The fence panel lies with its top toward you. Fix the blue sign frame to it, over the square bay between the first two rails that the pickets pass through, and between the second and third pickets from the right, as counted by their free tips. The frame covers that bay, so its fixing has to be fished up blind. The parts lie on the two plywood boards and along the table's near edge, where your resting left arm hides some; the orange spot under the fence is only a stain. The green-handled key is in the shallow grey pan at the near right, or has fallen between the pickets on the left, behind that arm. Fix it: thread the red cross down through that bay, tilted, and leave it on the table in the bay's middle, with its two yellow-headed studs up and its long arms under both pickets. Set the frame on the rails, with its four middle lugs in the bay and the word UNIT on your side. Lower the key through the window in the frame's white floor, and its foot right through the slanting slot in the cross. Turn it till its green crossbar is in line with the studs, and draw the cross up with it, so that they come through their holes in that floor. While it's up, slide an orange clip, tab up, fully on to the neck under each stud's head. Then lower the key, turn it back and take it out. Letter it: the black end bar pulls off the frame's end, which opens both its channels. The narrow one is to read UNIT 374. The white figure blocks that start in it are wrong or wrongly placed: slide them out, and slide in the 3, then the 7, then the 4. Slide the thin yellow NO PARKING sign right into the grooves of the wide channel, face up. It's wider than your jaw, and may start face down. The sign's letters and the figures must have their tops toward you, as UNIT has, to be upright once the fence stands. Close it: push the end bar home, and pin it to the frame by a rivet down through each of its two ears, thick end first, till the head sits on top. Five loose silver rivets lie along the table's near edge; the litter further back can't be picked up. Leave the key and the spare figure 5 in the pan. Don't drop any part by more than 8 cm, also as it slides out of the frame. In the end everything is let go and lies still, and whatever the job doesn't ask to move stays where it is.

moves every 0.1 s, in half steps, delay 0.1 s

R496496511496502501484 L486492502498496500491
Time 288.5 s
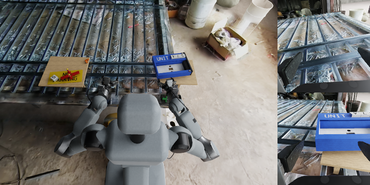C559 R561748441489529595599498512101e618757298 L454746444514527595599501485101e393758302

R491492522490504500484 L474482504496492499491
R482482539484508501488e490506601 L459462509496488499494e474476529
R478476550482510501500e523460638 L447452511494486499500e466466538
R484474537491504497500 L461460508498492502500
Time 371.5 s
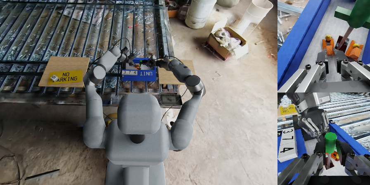C559 R512754487412530536539504592022e597695380 L503775492554581524544497410011e438687390

L511504506
L511502504
L511502504
L511502506
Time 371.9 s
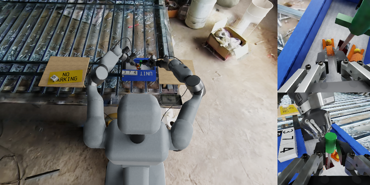C559 R512754487412530536539504592022e597695380 L506775493554581524544497410011e441688391

L511504506e509522503
L505504503e502518502
L505500503
L500500502500500498508
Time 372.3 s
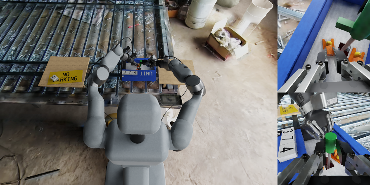C559 R512754487412531536539504592022e597695380 L507776493553581524544497410011e442690391

hold
L500500500500500500514
L498500500500500500506
hold
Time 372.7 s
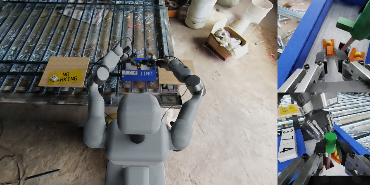C559 R512754487412530536539504592022e597695380 L507776493554581524544497410016e443691391

hold
hold
hold
L500478500
L500454500
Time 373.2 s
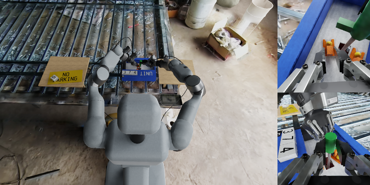C559 R512754487412530536539504592022e597695380 L507775493554581523544497410017e442690391

L492446499502494500500
L485454496502488500500
L477474485500482500500
L477484482502476498500
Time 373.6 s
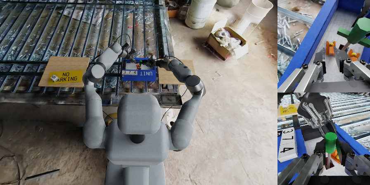C559 R512754487412530536539504592022e597695380 L504766494552581529551498414017e435683389

L472494476500472498500e420474473
L471496472500472498500
L492494479499486496500
L492496479500490498500
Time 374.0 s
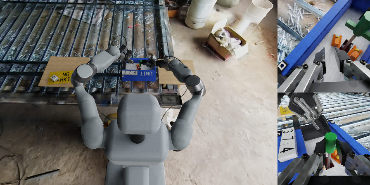C559 R512754487412530536539504592022e597695380 L497764492545580540567499426017e422677384

L484496486502482500500e479474485
L479496485500482500500e483470485
L488500488500492502500
L489502492500492500500
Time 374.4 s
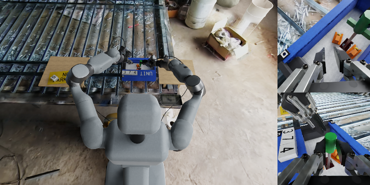C559 R512754487412530536539504592022e597695380 L494763490541579545575499433017e418673382

L487502494500490500500
L489498492500490500500e499476492
L490496491500490498500e501472492
L485500492500490502500
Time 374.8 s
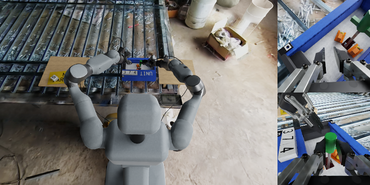C559 R512754487412530536539504592022e597695380 L491763490539578549580498440017e416671380

L487502492500492502500
L495500493
hold
hold
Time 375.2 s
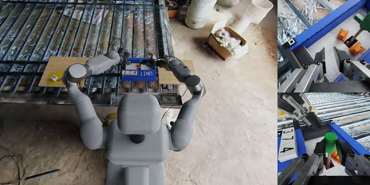C559 R512754487412530536539504592022e597695381 L489763489536579551582499443017e415669379

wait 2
R500506500
R500514500
R494516501499498494490
R490516502498498488490
R488512504500498486490
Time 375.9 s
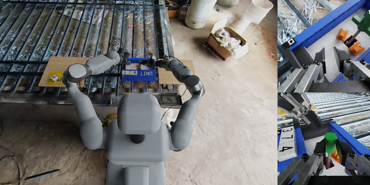C559 R511756487413533535538502592022e595695381 L489763488536579551582499443017e415669379

R490514504499500484490
R496514501498506490490
R500508498497510496490
R503512495498514498490
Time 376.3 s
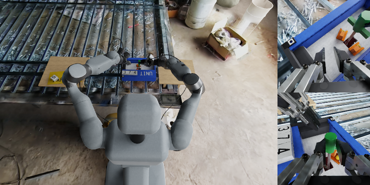C559 R509756489416538538541500591022e595691381 L489763488536579551582499443017e415669379

R501510494498514498490
R500510490498516500490
R501510492498518500490
R500510490498520498490
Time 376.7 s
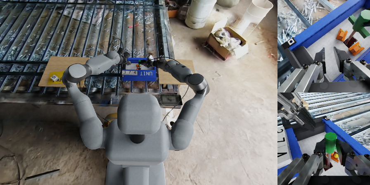C559 R510756489421538548552500585022e599687379 L489763488536579551582499443017e415669379

R498510490498522498490
R498510490498522498490e526496484
R498510490498524498490e524500486
R496506490500524500490
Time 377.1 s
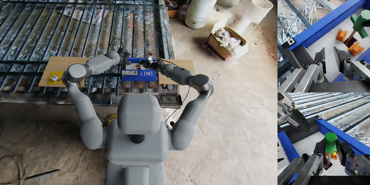C559 R510757489431539561566500575022e604685376 L489763488536579551582499443017e415669379

R494508489500524500490
R496508490498524500490
R496506490498522500490
R497504492500524500490
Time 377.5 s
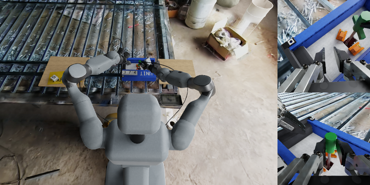C559 R511757489444539573579500561022e605684375 L489763488536579551582499443017e415669379

R494506491500524500490
R490508489498522500490
R492508491498522500490
R495508493500522498490e486514511
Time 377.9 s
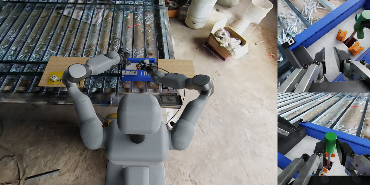C559 R511757489459538583590500544022e603683376 L489763488536579551582499443017e415669379

R494508491500520498490e486518511
R492510491498518500490
R493508493498516500490
R495508495500514498490
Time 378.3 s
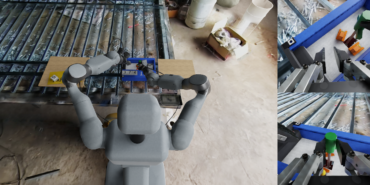C559 R511757489472538588595500530022e600685378 L489763488536579551582499443017e415669379

R497508496500514498490
R497510494498514500490
R497506494500514500490
R497506496500508498490
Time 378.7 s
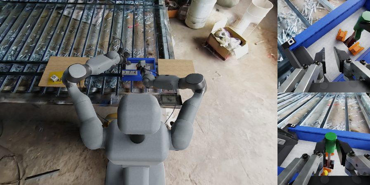C559 R511757489482538591598500519022e596686381 L489763488536579551582499443017e415669379

R495508497
R504508497
R504508499
R504508499
R504508497
R504508497
R504508497
R504508497
R504508497
R502506498
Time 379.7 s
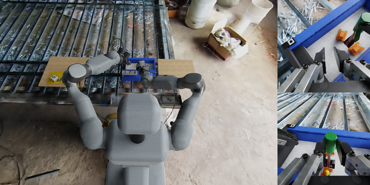C559 R510757489484538591599500517022e594686381 L489763488536579551582499443017e415669379

R502504500
hold
hold
hold
R498500500500496500490
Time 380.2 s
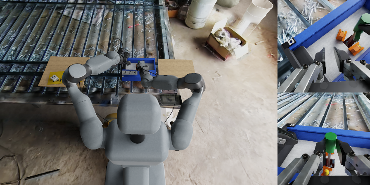C559 R510757489484539591599500517022e594686381 L489763488536579551582499443017e415669379

R496496501500492500490
R500494502500490498490
R500490502500490498490
R500486502
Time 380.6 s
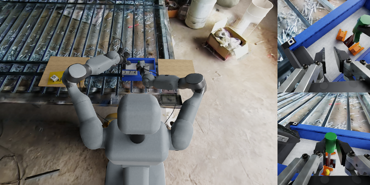C559 R509757488479539590597499523022e596686381 L489763488536579551582499443017e415669379

R500484502
R498482500
R500480500
R500480502
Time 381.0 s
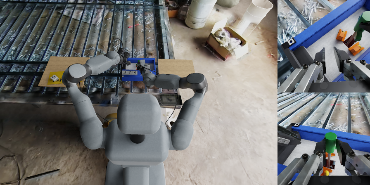C559 R509755488478540589597499524022e597684380 L489763488536579551582499443017e415669379

R500480502
R500486500
R500492500
R500496500
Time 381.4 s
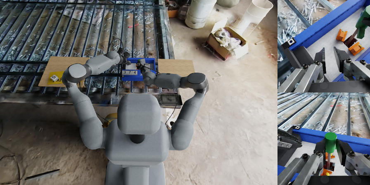C559 R509753488478539589597499524022e597683379 L489763488536579551582499443017e415669379

R500496502
R500496502
R500496502
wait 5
R502490500500502500490 L496500499502496498500
R502478498500506500490 L491498497504490497500
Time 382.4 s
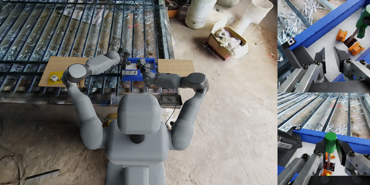C559 R510752489478539589597499524022e597683379 L489763489535578551583499444017e415669379

R497470496500512502490 L487498492508484497500
R491470493500516500490 L488494488512480496500
R487458492500510500490 L482496479511474494508e473496482
R487446494 L482494477513470494508
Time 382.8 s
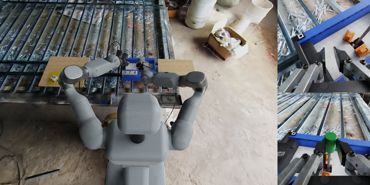C559 R511746488487540591599499514022e595680380 L484762488529573561590501457018e410669377

R496438499e514486489 L475496474512470496510
R498438498e516488489 L477498471507470495506
R498432498 L478496475501474496509
R495426497502498500490 L478496477498478498506
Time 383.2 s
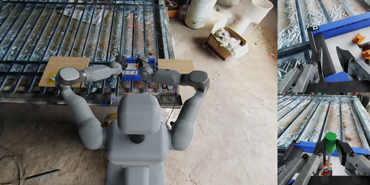C559 R510733488488540591599499514022e597676378 L477761484514568572598500481030e406670374

R498438498 L482492487498482500500e491508497
R509452490500490488490 L484492488498484498507e494510499
R519462481498482478490 L479496485493482497506
R529458479502478473490e544472462 L482498487494484499500
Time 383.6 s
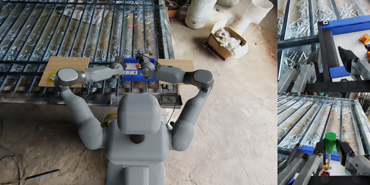C559 R511723487485541590598493519022e600670375 L473760481505570572600499494037e405670374

R526468475501476471490e544476460 L491492493498490500500
R528470473501478471490 L499494496
R526468473501476469490 L504496499
R528470475501476469490 L504498501
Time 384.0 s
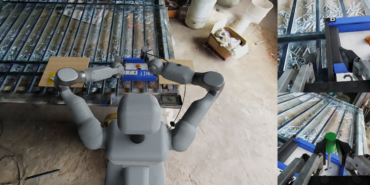C559 R516716482479544587589473535022e608664366 L470759480500571570600499501039e405670373

R533472476503478471490 L504498501
R530478475503478471490 L504498501
R530482475503478469490
R530482475505478471490
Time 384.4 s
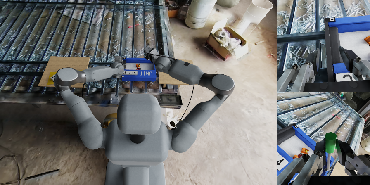C559 R522711477474548584574453549022e614657358 L470759480500571570600499501039e405670373

R532486474505478471490
R532494474507478470490e509458454
R530494475510478472490e506458452
R532500472509478470490
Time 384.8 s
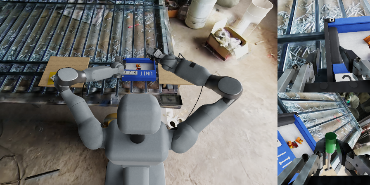C559 R529708471470549582549435557022e617651348 L471759480500571571600499501039e405670374

R532504472510478472490
R532508472512478474490
R532512472514476473490
R530516471514476473490
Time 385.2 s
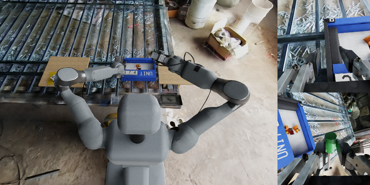C559 R534708467467548581528423557022e620648341 L471759480500571571600499501039e405670374

R532518472514478475490
R530518471512478476490
R530518471512478474490
R530516473514476473490
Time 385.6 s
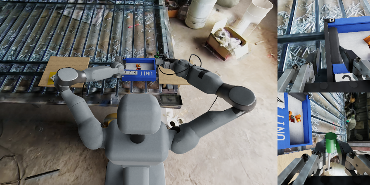C559 R541710462462546580502414551022e625649333 L471759480500571571600499501039e405670374

R532520470512476474490
R532522472512478474490
R530520473512478474490
R528520473510478476490
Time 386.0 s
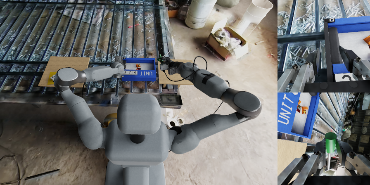C559 R547713456457546578476411539022e629651326 L471759480500571571600499501039e405670374

R523516478509482480490e518520477
R519516483506486485490e515518481
R508510489503492493490
R509508492503494493490
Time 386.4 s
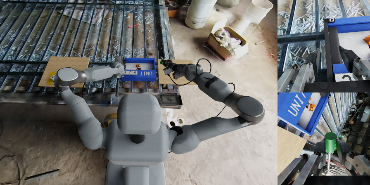C559 R551716452454547575460413530022e632654322 L471759480500571571600499500039e405670374

R509508490503492491490
R511510490503492491490
R511508492504494489490
R511508492505494491490
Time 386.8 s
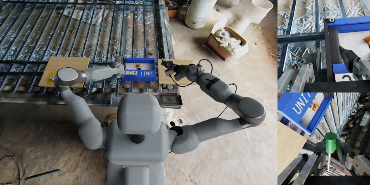C559 R554717451454548574452416525022e633654320 L471759480500571571600499500039e405670374

R506508489503492491490
R505508493499496496490
R502504498
R502504498
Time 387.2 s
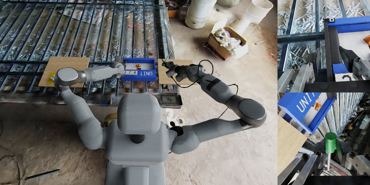C559 R554718450453549573449417522022e633655318 L471759480500571571600499500039e405670374

R502504498
R500504498
R500504498
R500504498
R500504498
R500504498
R500504498
R500504498
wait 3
R510510488504488487490
R525520478510478476490
R535518480512478474490
R533518480510480474490
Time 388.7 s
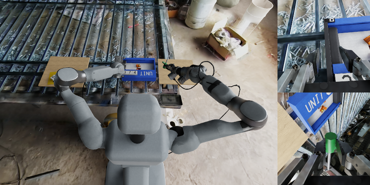C559 R558723445451553569435425511022e634657316 L471759480500571571600499500039e405670374

R531516481512478474490
R531520481510478474490
R533522480510480472490
R531520479510478472490e511518482
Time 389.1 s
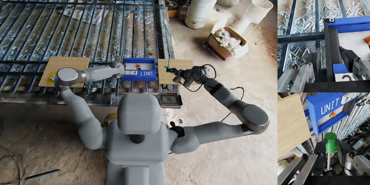C559 R564727441451557566421439495022e636659312 L471759480500571571600499500039e405670374

R529522477508478474490
R529522479510478474490
R529524479510476474490
R527526477506476475490e494484491
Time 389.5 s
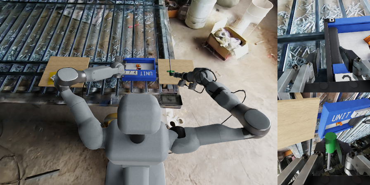C559 R570733436453564561413458477022e638662309 L471759480500571571600499500039e405670374

R529530479506476477490e489472496
R533532480506476475490
R533538480504474477490
R529536481503472479490
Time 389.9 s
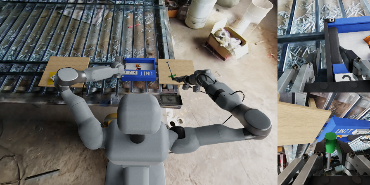C559 R576740431454570555413475458022e637660308 L471759480500571571600499500039e405670374

R531540481501474482490e488476512
R529542481501472482490e486472516
R533546480499470480490
R531548481497470482490
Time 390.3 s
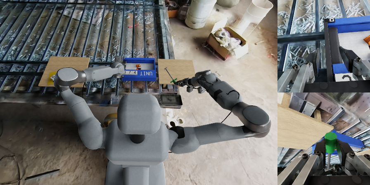C559 R581749426453576545422488439022e635657311 L471759480500571571600499500039e405670374

R529550481497468484490
R528552483495468485490e497506533
R530554483493468485490e498510539
R526552486494468487490
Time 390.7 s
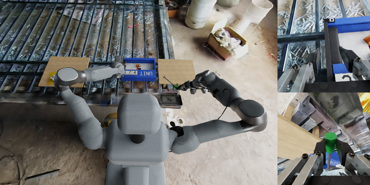C559 R587760421454583531438495422022e634656318 L471759480500571571600499500039e405670374

R528556483494466487490
R526556484494466487490
R528558483491466485490
R528556483491466485490
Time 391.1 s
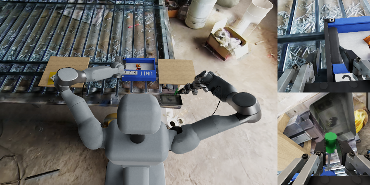C559 R592773416457589513463495407022e630656329 L471759480500571571600499500039e405670374

R526558486494468487490e482510554
R522560484494472489490
R511534492497484494490
R504530499497494496490
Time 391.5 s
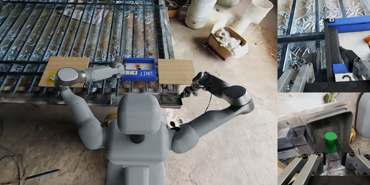C559 R596783413462592502479494402022e627657338 L471759480500571571600499500039e405670374

R502534502
R502538500500496498490
R502526502
R501518504
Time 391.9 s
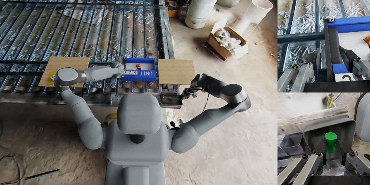C559 R597790412463593500482493402022e627660342 L471759480500571571600499500039e405670374

R501516504
R500516502
R499514504
R499512504
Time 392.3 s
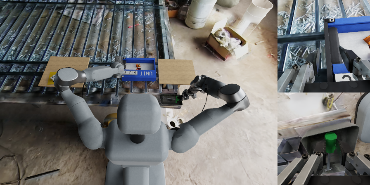C559 R597794412463593500482493402022e626661344 L471759480500571571600499500039e405670374

R499512504
R499512504
R499508504
R499502504500498500514
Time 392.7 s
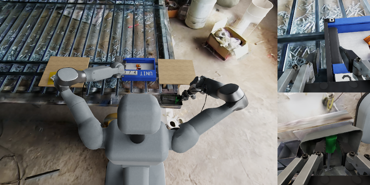C559 R597796412463593500482493402022e626663345 L471759480500571571600499500039e405670374

R499500504500498500512
R500500502500500500510
hold
hold
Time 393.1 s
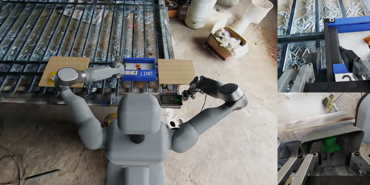C559 R597797413463593500482493402033e626663346 L471759480500571571600499500039e406670374

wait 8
L516504499496502501496
L531508501490502500500
L553512503482504501500
L562514506478506502500
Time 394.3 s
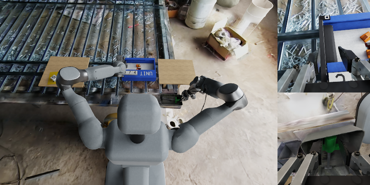C559 R597797413463593500482493402033e626663346 L475761479501575566600499499036e408670376

L544506509488504500500e532516523
L542506509488502500494e530524523
L557518503480504501494
L574514506478506500500
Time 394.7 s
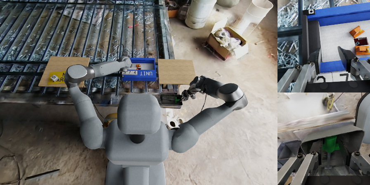C559 R597796413463593500482493402033e626663346 L486764480502583555600500495033e417672381

L544508509486502500500
L540508512488502500494e540536522
L552516506482504501494e551546526
L560516506482504499500
